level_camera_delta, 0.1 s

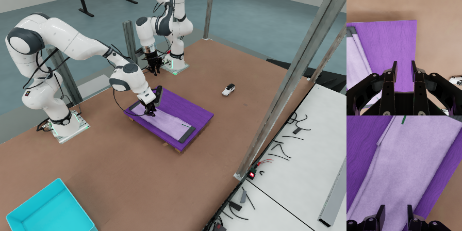R -115 839 809, 25 96 13, -15 17 -97, 34. L -109 759 1102, 18 98 4, 64 -15 76, 30. Camera 1018, 0 73 68, 100 0 0

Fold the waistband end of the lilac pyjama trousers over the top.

R481495524495481504501 L526483528495499506501
